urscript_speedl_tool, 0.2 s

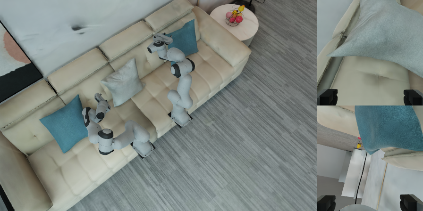R 92 1914 1747, 64 8 76, -75 23 61, 76. L -536 2089 1115, -9 47 88, 52 78 -36, 78. Camera 2792, 0 90 44, 100 0 0

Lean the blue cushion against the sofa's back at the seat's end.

speedl(in_tool([-0.002, -0.001, 0.001, 0.00, 0.00, 0.00]), a=5) # right
rq_move(1) # right
speedl(in_tool([0.000, 0.000, 0.000, 0.00, 0.00, 0.00]), a=5) # left
rq_move(0) # left
